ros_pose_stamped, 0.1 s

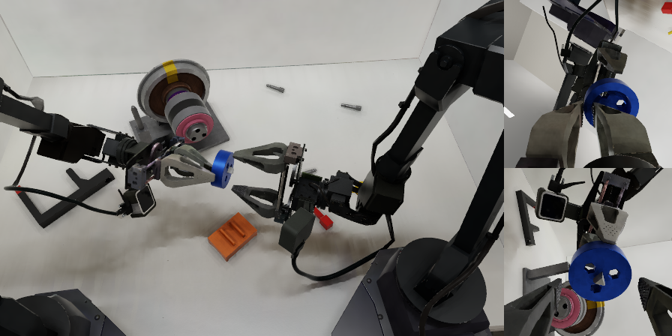R 206 -28 223, 43 90 1, 23 -11 97, 68. L 204 22 237, -44 -90 0, 78 -38 -50, 10. Camera -119 -3 715, 56 -8 -83, -15 -99 -1
right_pose: {position: {x: 0.2057, y: -0.0279, z: 0.2228}, orientation: {x: 0.243, y: 0.662, z: 0.706, w: 0.065}}
right_gripper: {position: 0.0676}
left_pose: {position: {x: 0.2035, y: 0.0223, z: 0.2368}, orientation: {x: 0.485, y: 0.517, z: -0.675, w: 0.207}}
left_gripper: {position: 0.0097}

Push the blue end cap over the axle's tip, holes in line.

right_pose: {position: {x: 0.2087, y: -0.0213, z: 0.2220}, orientation: {x: 0.243, y: 0.661, z: 0.707, w: 0.063}}
left_pose: {position: {x: 0.2036, y: 0.0223, z: 0.2367}, orientation: {x: 0.485, y: 0.517, z: -0.675, w: 0.207}}
left_gripper: {position: 0.0000}
